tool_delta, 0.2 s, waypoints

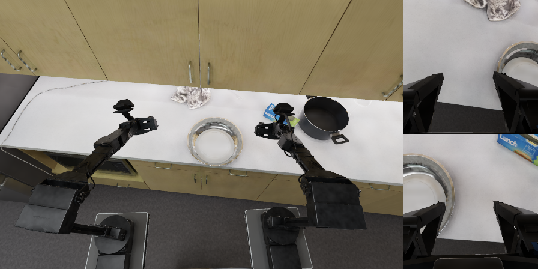R 275 798 497, -3 76 65, 100 7 -3, 65. L -246 772 516, 15 69 70, 97 -23 3, 65. Camera 1078, -1 86 51, 100 1 0

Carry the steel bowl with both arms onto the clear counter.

R498499516505495502500 L493519520496492500500
